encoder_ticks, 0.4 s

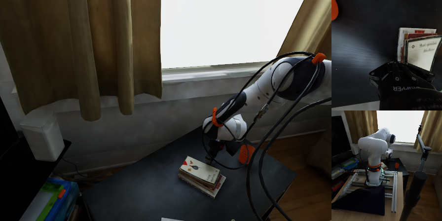R joints -16 81 9 -81 3 153 -49, 573 -41 14, -12 20 -97, -52 82 24, 0. Camera 26 452 863, 73 -32 -60, -36 -93 6
1872,2964,2149,1123,2082,3785,1489,0

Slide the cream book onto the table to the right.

1894,2941,2142,1063,2084,3832,1511,0
